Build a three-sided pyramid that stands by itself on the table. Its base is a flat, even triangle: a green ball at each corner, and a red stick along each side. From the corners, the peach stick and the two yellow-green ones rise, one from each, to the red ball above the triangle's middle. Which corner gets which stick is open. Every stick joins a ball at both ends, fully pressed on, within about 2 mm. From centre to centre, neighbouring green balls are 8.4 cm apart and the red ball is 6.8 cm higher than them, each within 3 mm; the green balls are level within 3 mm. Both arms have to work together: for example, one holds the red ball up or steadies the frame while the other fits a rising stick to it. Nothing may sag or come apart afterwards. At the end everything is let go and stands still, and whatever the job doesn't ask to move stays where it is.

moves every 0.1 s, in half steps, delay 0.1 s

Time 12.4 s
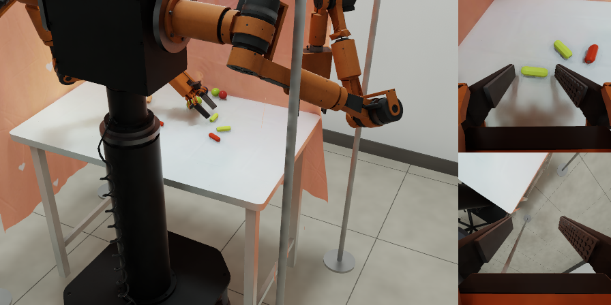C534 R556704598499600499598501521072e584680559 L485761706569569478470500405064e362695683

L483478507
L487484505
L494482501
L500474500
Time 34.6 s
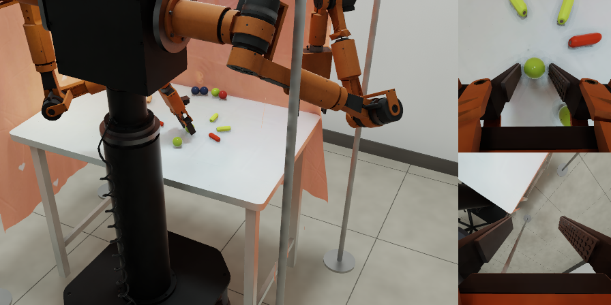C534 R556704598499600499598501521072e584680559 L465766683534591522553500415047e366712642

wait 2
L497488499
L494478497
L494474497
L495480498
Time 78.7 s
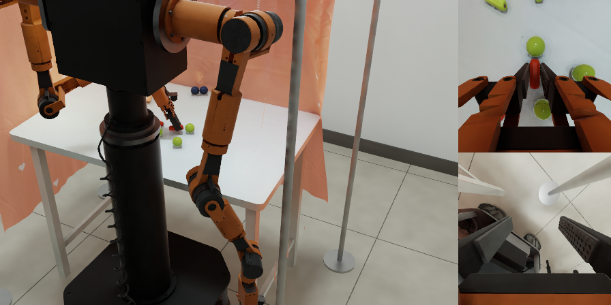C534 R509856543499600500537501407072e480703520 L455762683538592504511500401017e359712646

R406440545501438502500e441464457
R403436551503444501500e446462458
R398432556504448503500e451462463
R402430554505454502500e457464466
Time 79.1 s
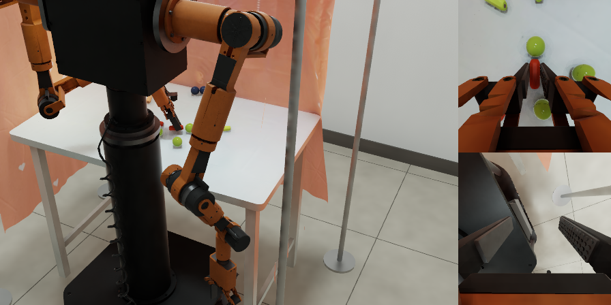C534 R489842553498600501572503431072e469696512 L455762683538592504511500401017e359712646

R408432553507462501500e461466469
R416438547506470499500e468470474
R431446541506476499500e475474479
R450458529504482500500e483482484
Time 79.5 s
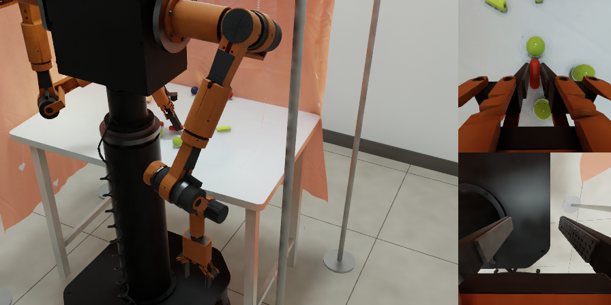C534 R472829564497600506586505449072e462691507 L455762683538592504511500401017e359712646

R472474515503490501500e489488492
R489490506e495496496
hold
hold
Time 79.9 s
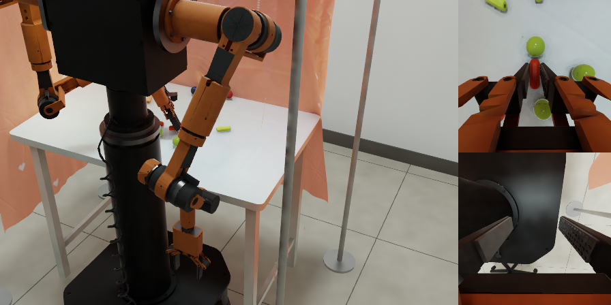C534 R468826566497600507588506454072e460689505 L455762683538592504511500401017e359712646

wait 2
R501498502e500500500
R502492508500496500500e503502501
R505482513497490499500e506504499
R506470520496486500500e509508500
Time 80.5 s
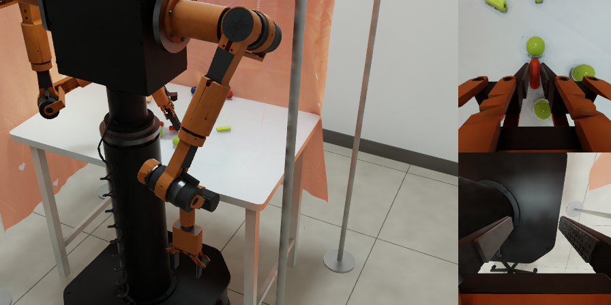C534 R467824567496600505590506456072e461689505 L455762683538592504511500401017e359712646

R508460523496484500500e512510501
R508452523494482501500e513510500
R509442522493478499500e516514501
R511432521492478498500e519514501
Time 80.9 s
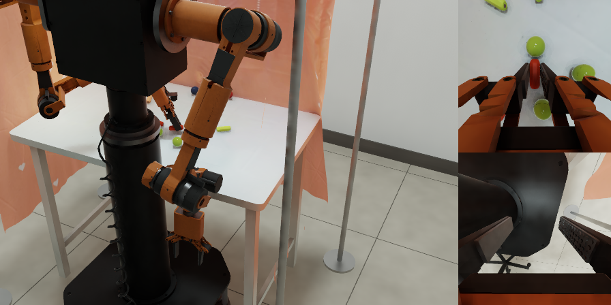C534 R469813571495600500595505469072e464691505 L455762683538592504511500401017e359712646

R510424515490476498500e520516503
R509418509489476497500e522516502
R510412502489478497500e522516502
R508408494489478497500e522516502
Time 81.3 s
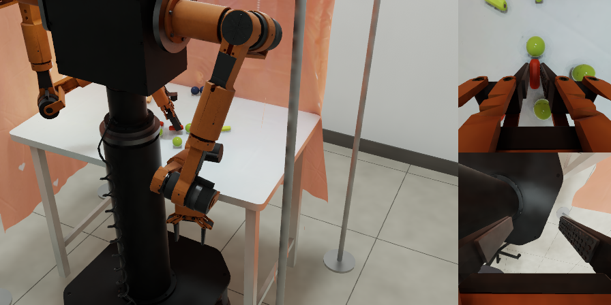C534 R471796573498600491599501485072e468694505 L455762683538592504511500401017e359712646

R508406485488478495500e523516501
R506408477488480495500e524516503
R507410471489482497500e524514503
R505414466489484497500e522514502
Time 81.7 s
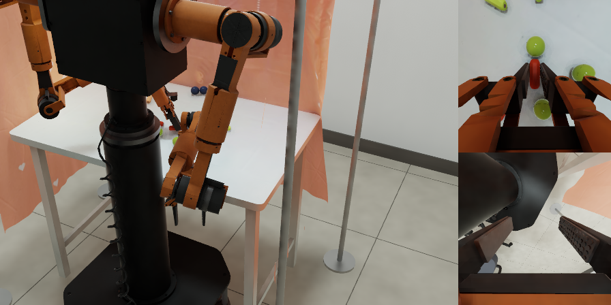C534 R472776568502598483600498500072e472697505 L455762683538592504511500401017e359712646

R503422462489486497500e520512503
R503432462492488498500e517510502
R505442466492490498500e516508501
R504454469493492499500e514508504
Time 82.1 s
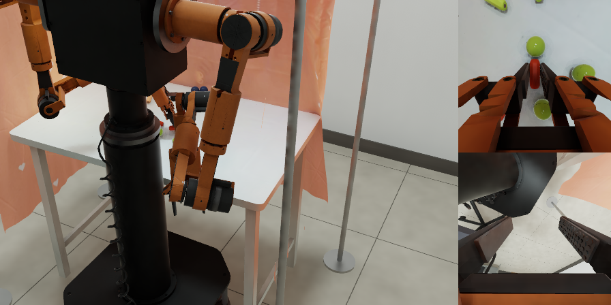C534 R472761560506597476599496510072e476699506 L455762683538592504511500401017e359712646

R502466478496494500500e510506502
R501480486e507504501
R500494496e503502501
hold
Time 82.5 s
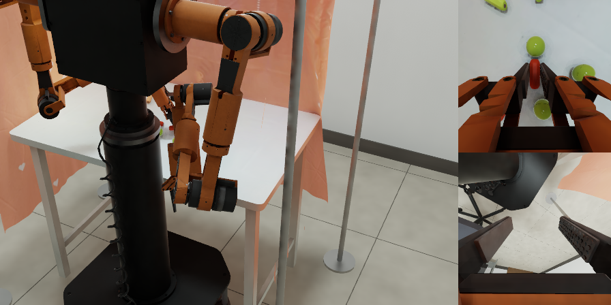C534 R473757557507596474599496513072e477700506 L455762683538592504511500401017e359712646

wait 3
R498504517503498501500e498502508
R496512565511496508500e492508532
R493522628523492517500e486514559
R489520685535490524500e480516583
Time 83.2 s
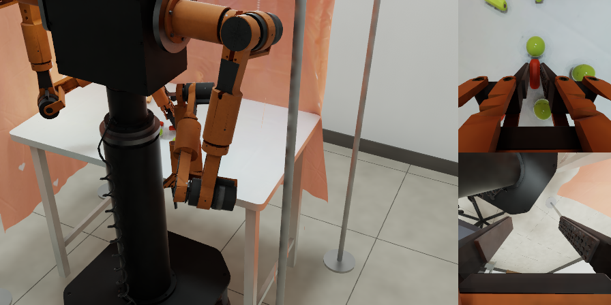C534 R473760570502598483599501516072e476702513 L455762683538592504511500401017e359712646

R491508727544488529500e477514603
R497488755553488528500e475508615
R504462765560492527500e476500617
R513440756561496525500e479494615
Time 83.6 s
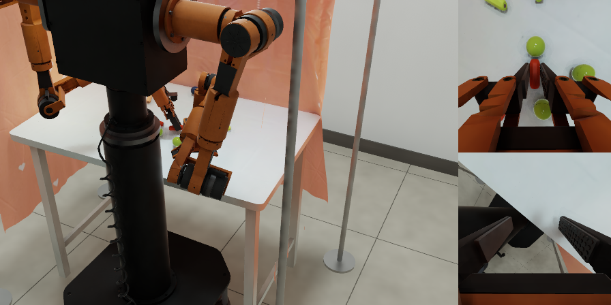C534 R472758622482596519595512529072e472703534 L455762683538592504511500401017e359712646

R521424733558498519500e481488605
R526418694550500514500e483484588
R526430643540504511500e489484565
R516456582524504507500e492490536
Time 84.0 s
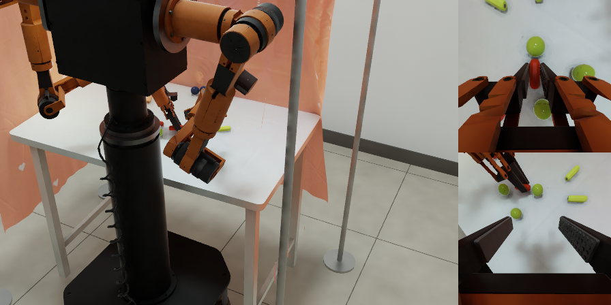C534 R477742663472580553594510534072e469701552 L455762683538592504511500401017e359712646

R505482531510502502500e496496514
R500496504
hold
hold
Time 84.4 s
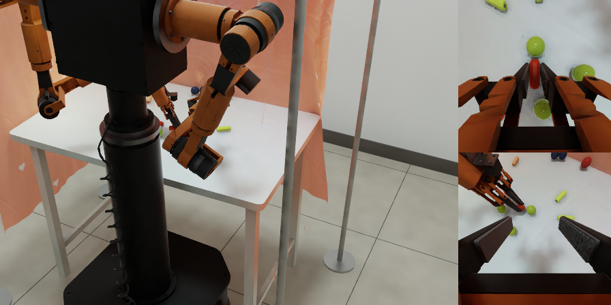C534 R477740667472578556594510534072e468700555 L455762683538592504511500401017e359712646

hold
R490502507505496502500e500500496
R470506520518488504500e493498479
R452510530531486506500e483496459
R455512531538490507500e478492446
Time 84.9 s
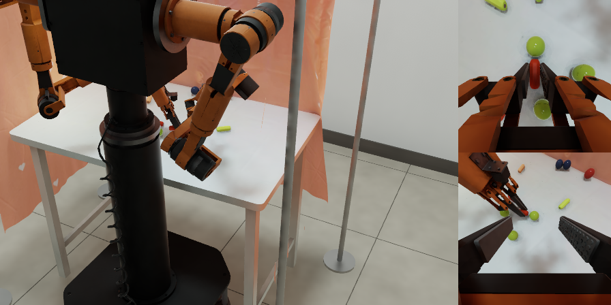C534 R471740671466569564591507542072e466700551 L455762683538592504511500401017e359712646

R472516524537500505500e476490442
R490518512529508503500e479490448
R499516503516508501500e487492466
R502508499505504502500e494496489
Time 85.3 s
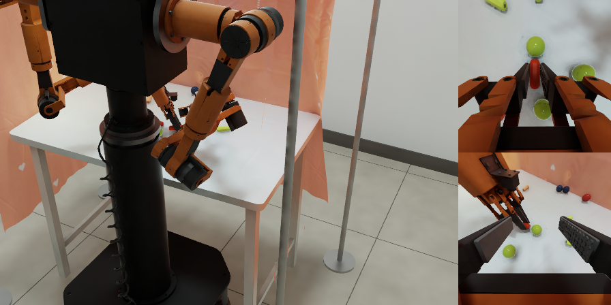C534 R468743674466553577591499541072e462698542 L455762683538592504511500401017e359712646

hold
hold
hold
hold
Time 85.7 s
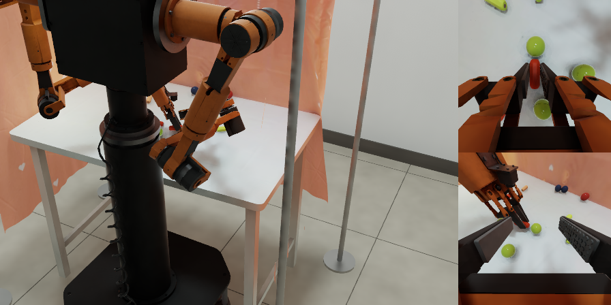C534 R468743674466553578591500540072e462698541 L455762683538592504511500401017e359712646

R500500500500500500460
R500500500500500500460
R500500500500500500460
R500500500500500500460
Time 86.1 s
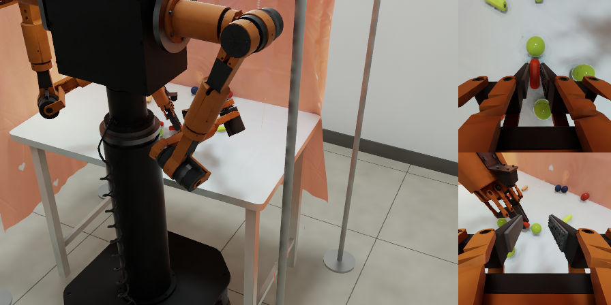C534 R468744674466553578591500540025e462698541 L455762683538592504511500401017e359712646

R500500500500500500475
R500500500500500500491
hold
hold
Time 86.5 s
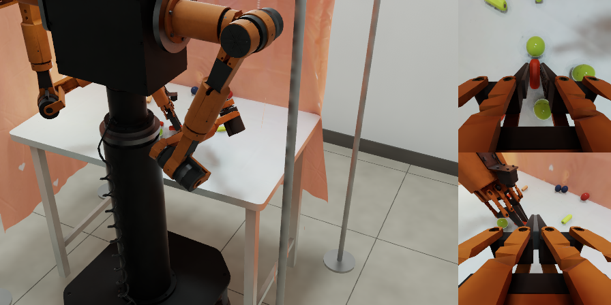C534 R468744674466553578591500540000e462698542 L455762683538592504511500401017e359712646

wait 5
R496512514e506504511
R487540543e516510530
R481558562e524514546
R484546551e521510539
R493520524e509504518
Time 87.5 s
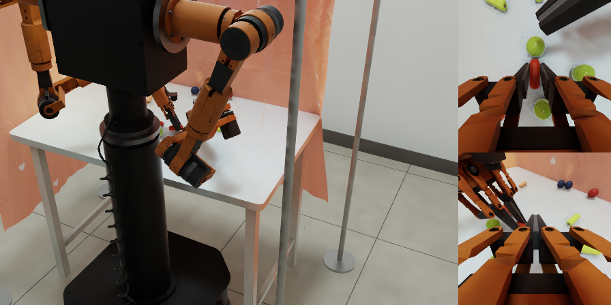C534 R465753684466553578591500540000e465700546 L455762683538592504511500401017e359712646

R499502507
hold
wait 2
R500512500e501500502
R500532500e503500505
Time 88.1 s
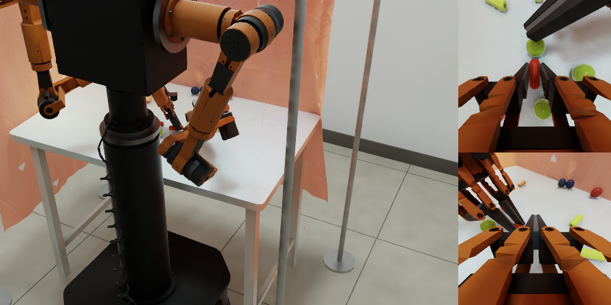C534 R465755685466553578591499541000e466700548 L455762683538592504511500401017e359712646

R502536499e503502505
R502518499e502500504
R500504500
R499504498
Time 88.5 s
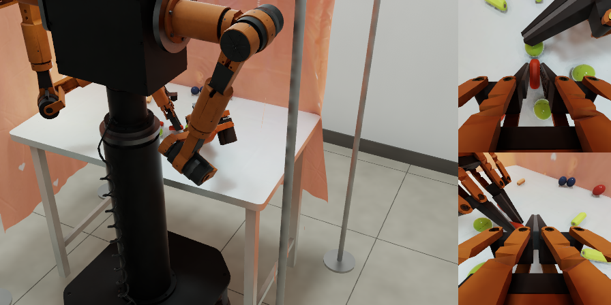C534 R465757686466551579592500540000e466700549 L455762683538592504511500401017e359712646

R501504497
R501504497
R499504498
hold
hold
hold
R501504497
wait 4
L498502501e500500500
L498506501e498500501
L499508503e498500501
L499504503e498500501
hold
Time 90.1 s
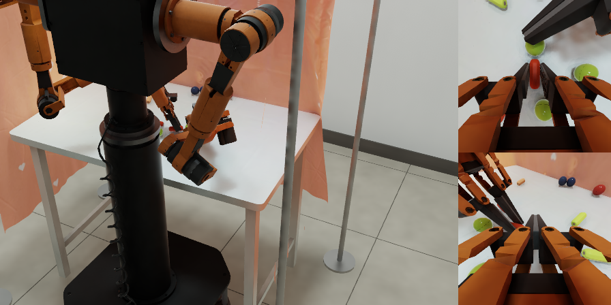C534 R465757686466551579592500540000e466700549 L455764683538592504511500401017e359712646

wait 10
R501504497
hold
L501498497
L504496495
L505498497
L504498500
L505498502
hold
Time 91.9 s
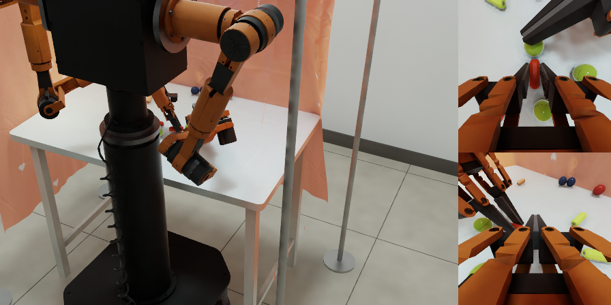C534 R465757686466551579592500540000e466700549 L455763682538592504511499401017e359712645

L503500501
L504500500
L504500500
L504500500
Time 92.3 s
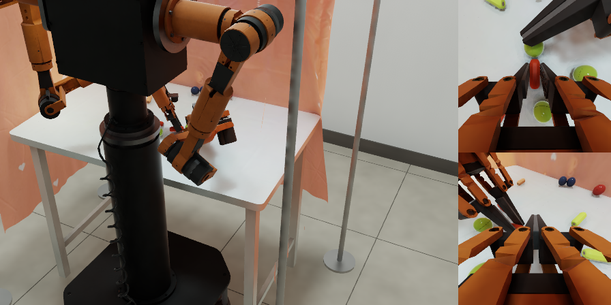C534 R465757686466551579592500540000e466700549 L456764682538593504511499401017e360712646

L504498500
L506498499
L506500499e500498513
L505498502e499498514
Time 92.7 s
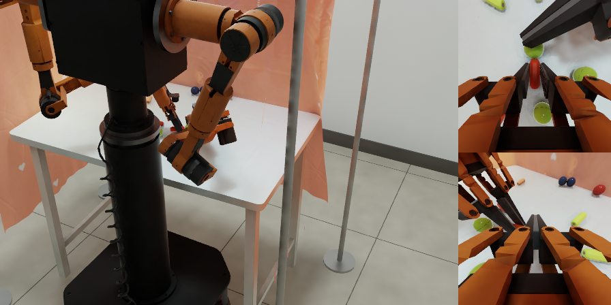C534 R465757686466551579592500540000e466700549 L457763682538593504512499401017e360712646

L504498503
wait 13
L500502500
L496502500
L496502500
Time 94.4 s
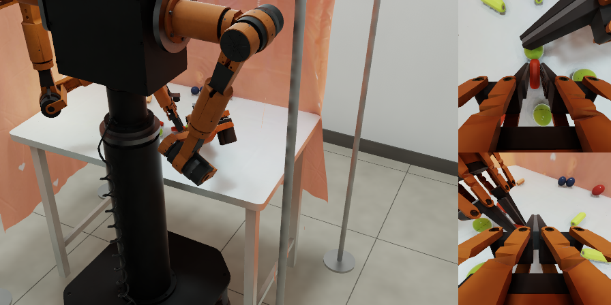C534 R465757686466551579592499540000e466700549 L457763683538593504511499401017e360712647

L496502500
L495502503
L495502503
hold
hold
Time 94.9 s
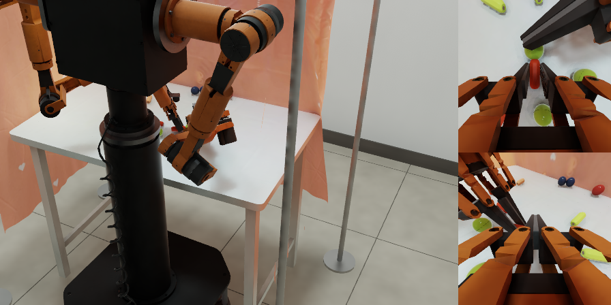C534 R465757686466551579592499540000e466700549 L457763683538592504511499401017e360712648

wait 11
L501500502
L500500504
hold
hold
hold
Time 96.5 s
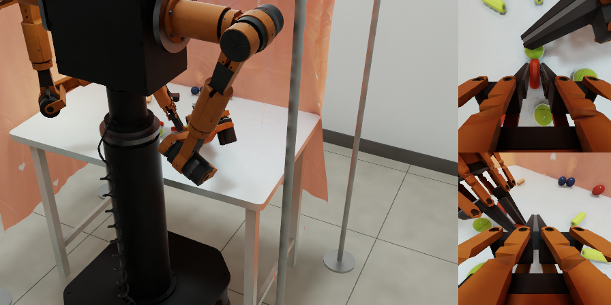C534 R465757686466551579592500540000e466700549 L457764683538592503511499401017e360712648

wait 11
R500492500e500500500
R500468500e498500496
R502464499e499500494
R499480498e499500498
hold
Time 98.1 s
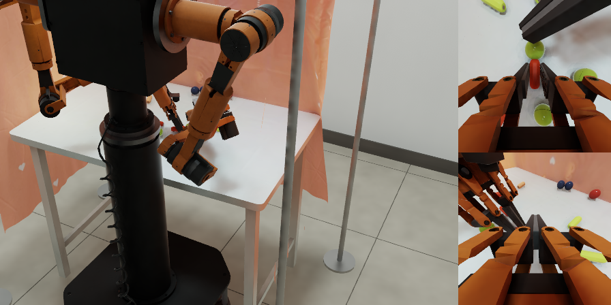C534 R465753685466552578592499540000e466700548 L457764683538592503511499401017e360712648

hold
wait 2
R498500492e495498491
R493500465500504500500e481492465
R485498433500508500500e463480429
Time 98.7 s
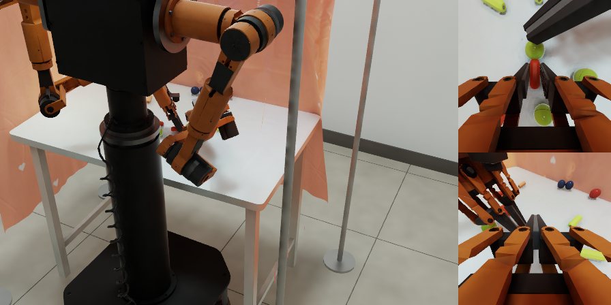C534 R464753682467552578592499539000e463698543 L457764683538592503511499401017e360712648

R478490407500510500500e450464406
R476480395500512500500e444452394
R479472396498512501500e445440396
R482468406498510501500e452438410
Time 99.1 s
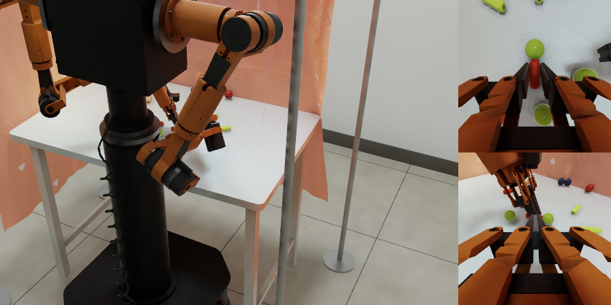C534 R460749662473552581595499532000e454690526 L457764683538592503511499401017e360712648

R488468425498508501500e463444429
R494478454498506501500e477462456
R498492483e491484482
hold
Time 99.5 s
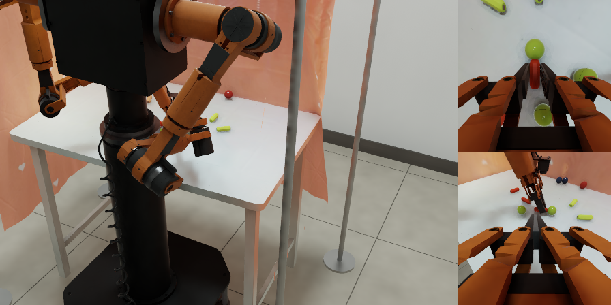C534 R459744651477553581596500528000e448682515 L457764683538592503511499401017e360712647

hold
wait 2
L500498496496486497500
L502496490492474493500
L502496487488470490500
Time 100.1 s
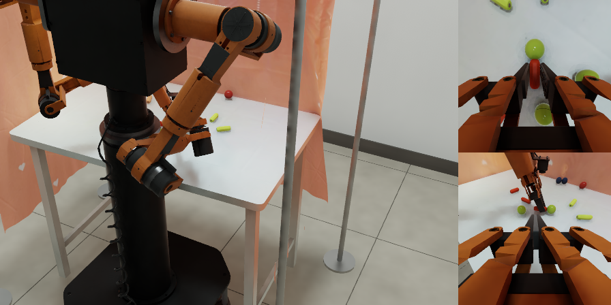C534 R459744651477553582596500528000e448682514 L456763683539592505521497402017e360712644

L502496487488470490500
L502496487488470490500
L502496487488468490500e490504464
L503498489488468490500e489504470
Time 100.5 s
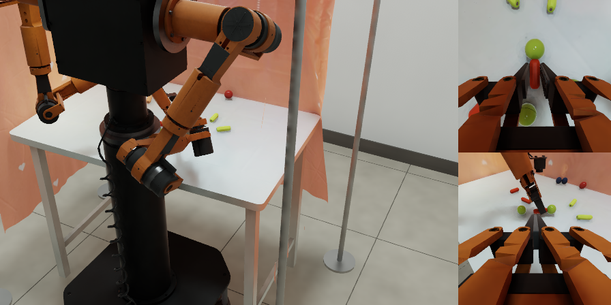C534 R459744651477553582596500528000e448682514 L457762681545589507543485411017e360714634

L504500491491470491500
L503500489488470490500
L503500489488470490500e491500466
L502500495494482494500e484502495
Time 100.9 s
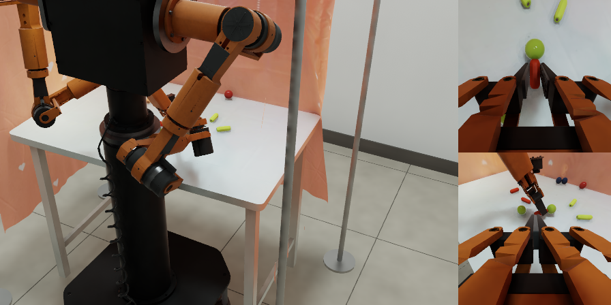C534 R459744651477553582596500528000e448682514 L458762679549587510561475425017e359714626

L502502495495486496500
L503500494493478495500
L505500493493482495500
L503502494493484495500e485502501
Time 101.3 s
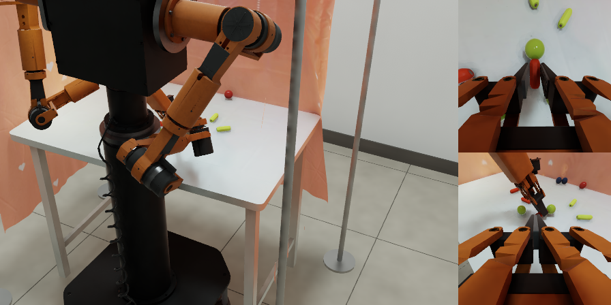C534 R459744651477553582596500528000e448682514 L459762677550585513568469434017e357714622

L503502496494482494500e479502507
L503504496495486496500
L503502496495488496500
L503500496495486496500
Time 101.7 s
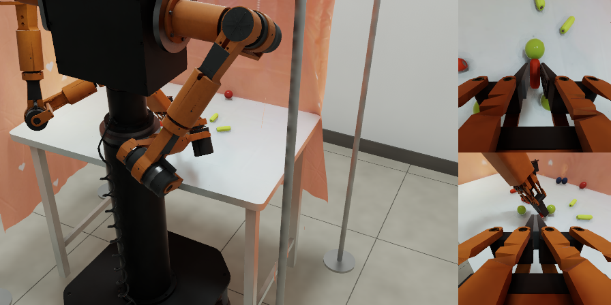C534 R459744651477553582596500528000e448682514 L459763677552584515574464443017e355714621

L503502496494486497500e487502505
L504502495495486496500e482502514
L502502499498488496500
L503502496496490497500
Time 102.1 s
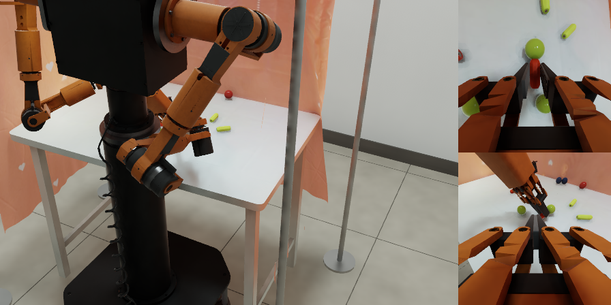C534 R459744651477553582596500528000e448682514 L460763676553583518579460453017e354714620

L503500496494488497500
L503500496495486496500e490500503
L504502495495486496500e486502507
L502504499495488496500
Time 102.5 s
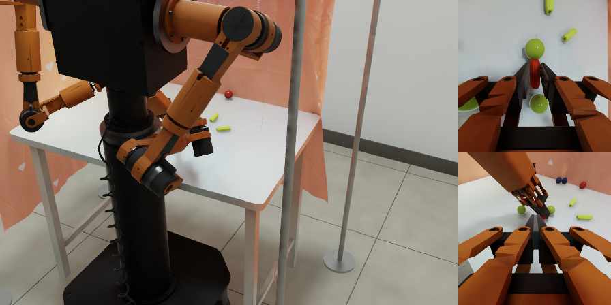C534 R459744651477553582596500528000e448682514 L460764675553582520582456462017e354714617

L502500499496490497500
hold
Le491502514
Le491502516
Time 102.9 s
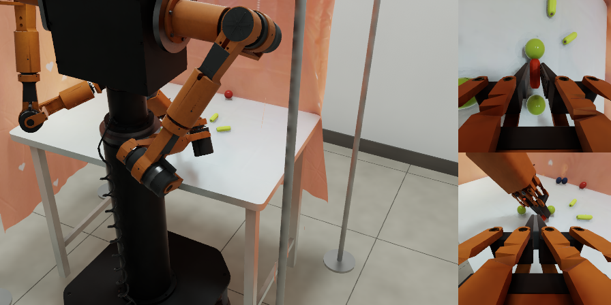C534 R459744651477553582596500528000e448682514 L460763675553582521583454467017e353714617

hold
hold
hold
R496514514e506510508
R489540544e520532533
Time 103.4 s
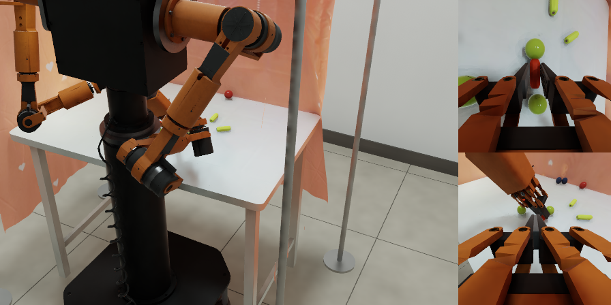C534 R458745653477553582596500528000e449684517 L460764676553582521583455467017e352714618

R485556567e528544553
R490546557e524536546
R497518529e511516521
R499502507
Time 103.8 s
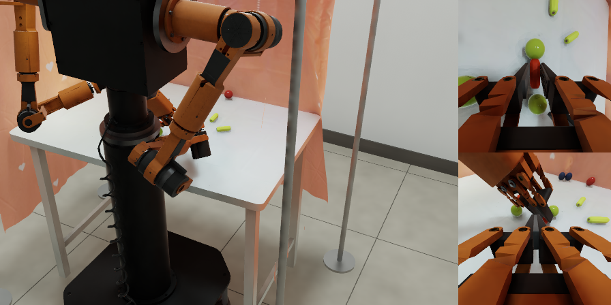C534 R456753663477552582596499528000e453689523 L460764676553582521583455467017e352714618

hold
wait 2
R500512500e503502501
R500534500e504504507
R500536500e503504510
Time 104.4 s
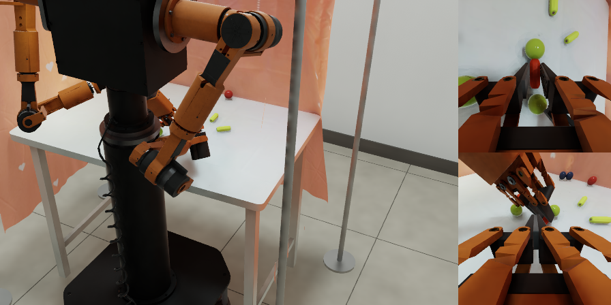C534 R456757663476553582596499528000e453690524 L460764676553582521583455467017e352714618

R502518499e502502504
R502506499
R501504497
R501504497
